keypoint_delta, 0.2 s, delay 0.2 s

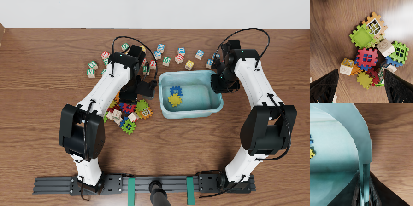R 278 790 346, -1 100 -2, 100 1 7, 13. L -80 786 320, 1 100 -2, -12 -2 -99, 69. Camera 893, 2 94 35, 100 -2 0

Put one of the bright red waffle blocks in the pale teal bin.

R500500500507500500493500499 L484508482481500499509500503
